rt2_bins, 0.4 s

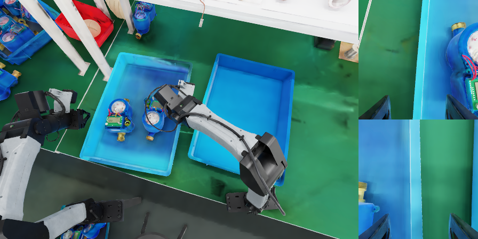R 388 -66 114, 53 -11 -84, -26 -97 -3, 55. L 356 331 168, 53 -14 -83, -16 -99 6, 52. Camera 70 -38 802, 35 -1 -94, -7 -100 -2

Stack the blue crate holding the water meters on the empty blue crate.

0 127 133 119 133 125 129 109 130 125 95 125 126 119 120
